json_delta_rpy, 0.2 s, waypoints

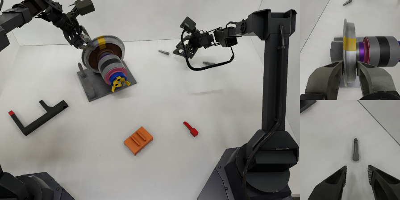R 581 -223 50, 45 63 -63, 82 -58 0, 30. L 514 124 182, 13 -47 -87, -95 -30 1, 23. Camera -119 -3 715, 56 -8 -83, -15 -99 -1

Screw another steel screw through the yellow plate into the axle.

{"right": {"position": {"x": 6.7, "y": 9.6, "z": -13.7}, "rotation": {"roll": 0.5, "pitch": 0.0, "yaw": -1.5}, "grip": 0.45}, "left": {"position": {"x": 2.0, "y": 0.9, "z": -1.2}, "rotation": {"roll": 0.5, "pitch": -0.2, "yaw": -0.2}, "grip": 0.01}}
